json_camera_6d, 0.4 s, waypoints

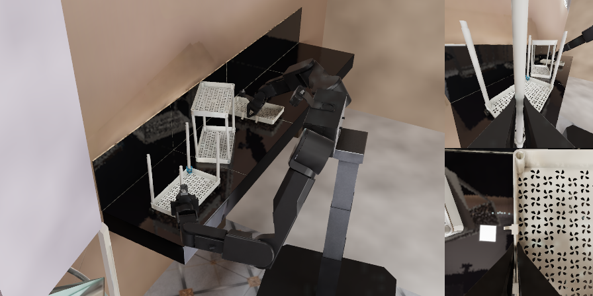R 138 -169 2614, -40 65 64, 43 -48 76, 4. L -151 168 1897, -17 -56 81, 99 -10 14, 10. Base. Camera 1380, 0 -83 -56
{"right": {"position": [0.138, -0.169, 2.614], "rotation": [-0.805, -0.587, 0.086, 0.434, -0.484, 0.760], "gripper": 0.004}, "left": {"position": [-0.151, 0.168, 1.897], "rotation": [0.001, -0.826, -0.564, 0.985, -0.096, 0.143], "gripper": 0.010}, "base": [0.000, 0.000, 0.000]}

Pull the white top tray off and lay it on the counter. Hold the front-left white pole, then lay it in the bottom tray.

{"right": {"position": [0.154, -0.170, 2.634], "rotation": [-0.796, -0.597, 0.103, 0.468, -0.498, 0.730], "gripper": 0.000}, "left": {"position": [-0.151, 0.168, 1.897], "rotation": [0.002, -0.826, -0.564, 0.985, -0.095, 0.144], "gripper": 0.000}, "base": [0.000, 0.000, 0.000]}
